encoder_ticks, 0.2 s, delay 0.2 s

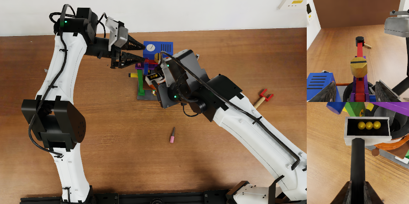R joints 33 89 81 -47 -6 15, 331 -10 223, 41 40 -82, 40 -89 -23, 14. L joints -5 131 128 -79 77 84, 440 53 274, -4 -97 -22, -100 5 -3, 45. Camera 70 30 787, 37 -2 -93, -3 -100 1
2419,3056,2968,1515,1979,2214,14,1993,3535,3499,1145,2918,3001,45

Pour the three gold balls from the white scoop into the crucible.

2395,3036,2936,1530,1928,2225,0,1993,3534,3499,1145,2918,3001,45
